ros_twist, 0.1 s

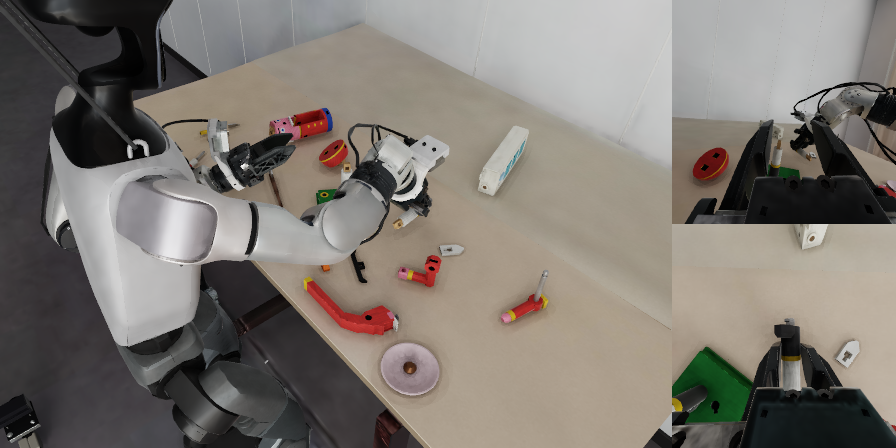R 421 -77 41, 52 10 -85, 17 -99 -1, 21. L 250 67 157, 86 -31 41, -41 -90 16, 42. Camera -66 -547 624, 40 61 -69, 83 -56 0

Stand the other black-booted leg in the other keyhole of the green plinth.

right_twist: {linear: {x: -0.001, y: 0.025, z: 0.033}, angular: {x: 0.61, y: -0.35, z: 0.12}}
right_gripper: {position: 0.008}
left_twist: {linear: {x: 0.000, y: 0.000, z: 0.000}, angular: {x: 0.00, y: 0.00, z: 0.00}}
left_gripper: {position: 0.041}
